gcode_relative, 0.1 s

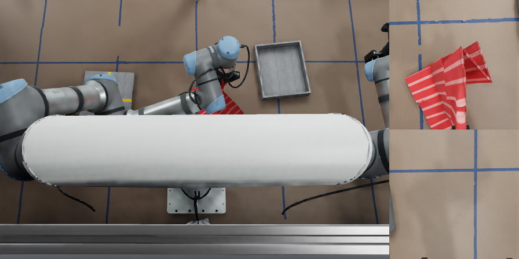R 456 -765 250, -6 2 -100, -2 -100 -2, 89. L 398 -114 233, 0 0 -100, -3 -100 0, 12. Camera -155 -6 1602, 25 1 -97, -1 -100 -1

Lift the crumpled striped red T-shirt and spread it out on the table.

T2 G91 G1 X0.8 Y-21.5 Z-6.4 A0.0 B0.0 C-0.7 S0.0
